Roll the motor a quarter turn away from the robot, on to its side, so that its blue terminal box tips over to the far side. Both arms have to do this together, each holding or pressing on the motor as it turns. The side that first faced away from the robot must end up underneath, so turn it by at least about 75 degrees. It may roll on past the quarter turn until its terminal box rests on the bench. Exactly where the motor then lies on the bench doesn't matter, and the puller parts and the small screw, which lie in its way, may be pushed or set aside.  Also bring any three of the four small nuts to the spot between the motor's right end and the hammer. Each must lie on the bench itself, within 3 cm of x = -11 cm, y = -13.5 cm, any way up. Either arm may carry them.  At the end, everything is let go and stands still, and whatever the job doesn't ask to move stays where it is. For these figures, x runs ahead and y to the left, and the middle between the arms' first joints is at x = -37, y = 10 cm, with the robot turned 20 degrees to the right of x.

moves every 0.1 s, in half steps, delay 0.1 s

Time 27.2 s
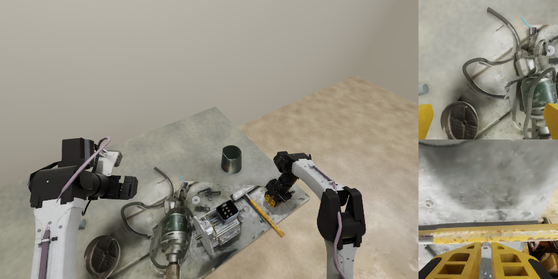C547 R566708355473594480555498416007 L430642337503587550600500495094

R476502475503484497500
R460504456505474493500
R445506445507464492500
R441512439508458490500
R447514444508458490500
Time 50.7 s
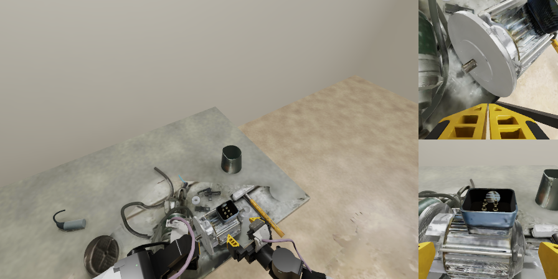C547 R526677321444519581582502557090 L491683307540575553591460488000

R492516514513508499500 L507546503
R497516507508504497500 L504534502502496501500
R497510507508502497500 L498530504
R497506507509502499500 L500526506502498501500
R498508510509502499500 L498528506
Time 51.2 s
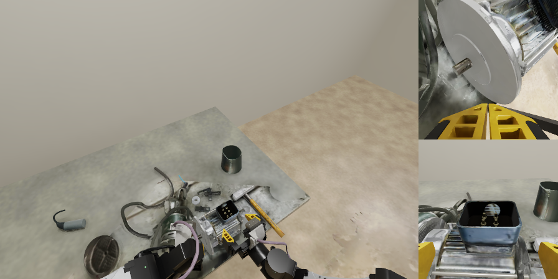C547 R523678324446509584584502554090 L494689308542573554589456489000

R497508512507502499500 L495528507499498502500
R495508511507500499500 L498528506
R495504513508500501500 L498530506499498502500
R497502512 L497526503
R500500506 L493520501
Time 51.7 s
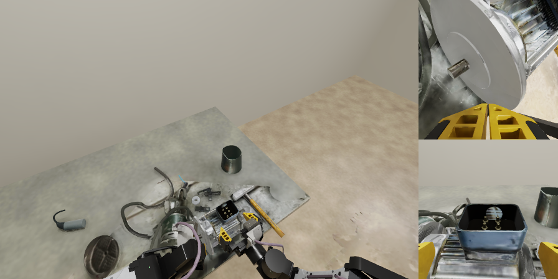C547 R521679326446504584584500554090 L495692309543572554589455489000

R500494504 L493514501
R500490504 L493512501
R500492504 L493512501
R499490502 L493512501
R499492502 L493514501
R499492502 L493514501
R499492502 L494510500
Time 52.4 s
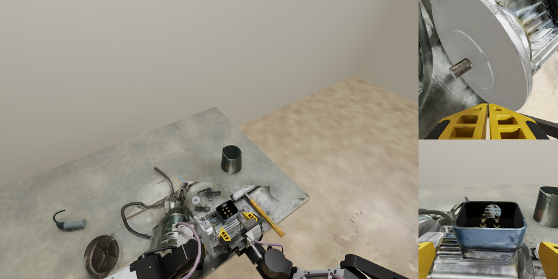C547 R522680327447505585585500553090 L495693309543572554589455490000

R499492502 L496508500
R499492502 L496508500
R499492502 L496508500
R499492502 L496508500
R499494502 L496508500
R499494502 L496506500
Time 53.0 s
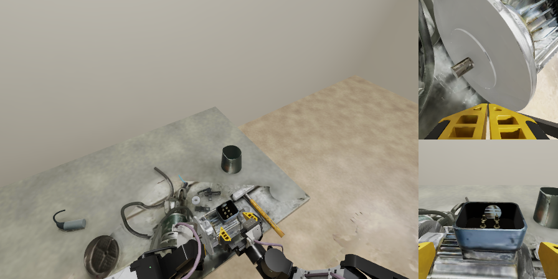C547 R522680327446504584584499554090 L495694309542573554589456490000

R499496502
R499496502
R499496502
R499496502
R499496502
R499496502
R499496502
R500496500
hold
R498496499
R498496499
R493496512 L505504504
R488496525500504500500 L510508508500502500500
R482500534 L513512512
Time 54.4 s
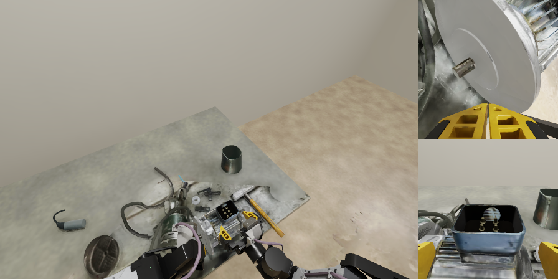C547 R521679328447503585585499553090 L495694309542573554589456490000

R480506533500504500500 L513514510
R482510534498504499500 L514514508499504502500
R480506533500504500500 L514512508
R487502523500504500460 L509508504
R492504510500502500460 L504506500
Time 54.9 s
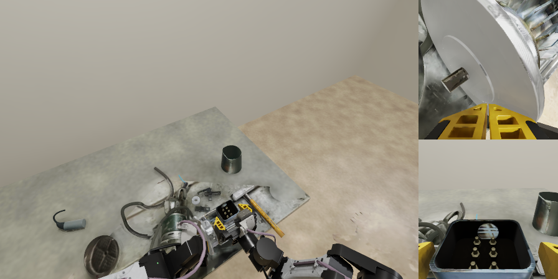C547 R518679335450502586586500550079 L497696312542572555589456490000

R498504504498500499460
R498504504498502499460
R498504504500502500460
R498504504500502500460
R487482490504494506490 L513478501500504496500
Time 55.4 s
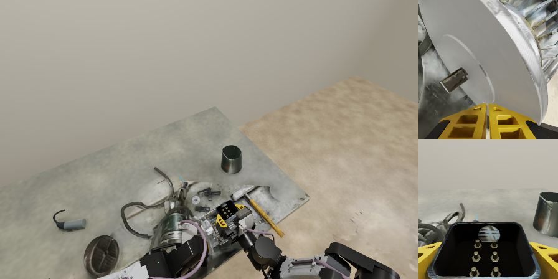C547 R517679335449502586586500551067 L498697312542573554589456489000

R475458477508486512490 L522458500502504490500
R489438478512490518490 L529456499502504490500
R509416484516498524490 L533456498504502491500
R519420475516498524490 L538460496504500491500
R528424468516498524490 L546462493504500491500
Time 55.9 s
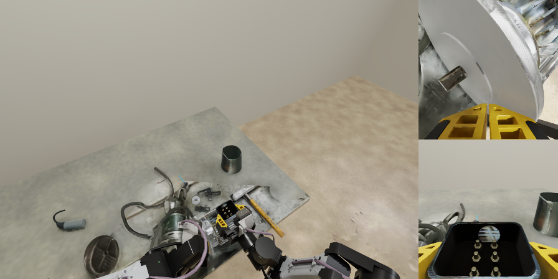C547 R517679335449502586586500551067 L498697311542574553590457488000

R537424463515498521490 L551460492505498489500
R538426464515498521490 L550458494505496487500
R539428462515500521490 L548458498505494487500
R537428463515500521490 L546460499507494488500
R537430463513500520490 L543462500506494490500
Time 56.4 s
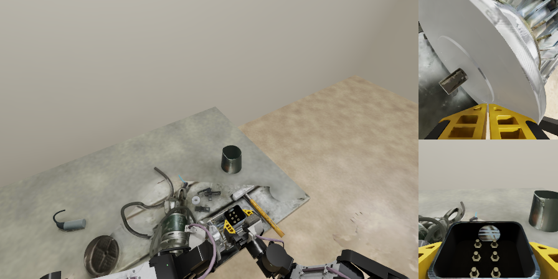C547 R525679330449502586586500551067 L505697307543574551589457487000

R535430462513500520490 L544462498506492490500
R527438466512498518490 L539462501506492490500
R517446468512496518490 L533464503506492490500
R503456471510492513490 L525464508506492490500
R497464475509490510490 L523464507506494490500
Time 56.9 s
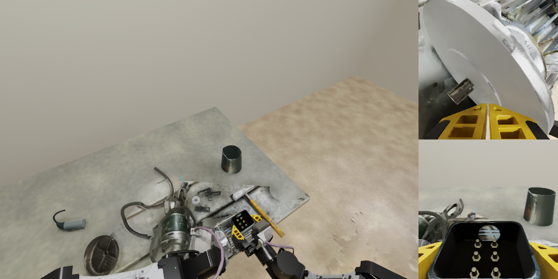C547 R530679326449502586586500551067 L508696306543574551589457487000

R495470476507490509490 L520464508506494490500
R491476475506490507490 L520464508506496490500
R489480474504488506490 L521464506506496491500
R487486473503486503490 L521464506506496491500
R486492471503486503490 L521464506506496490500
R484494470502484501490 L520464508506496490500
